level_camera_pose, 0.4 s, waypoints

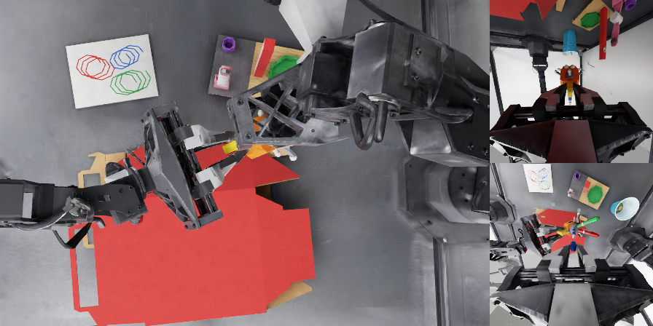R 83 498 75, -12 99 -2, 96 12 24, 14. L 32 606 59, 85 38 36, -39 -2 92, 12. Camera 867, 7 100 6, 100 -7 0
R521625269488599498596512524014 L508651265585538536461498592012

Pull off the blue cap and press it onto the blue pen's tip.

R521627270488599498596513524000 L508651265585538536461498592000
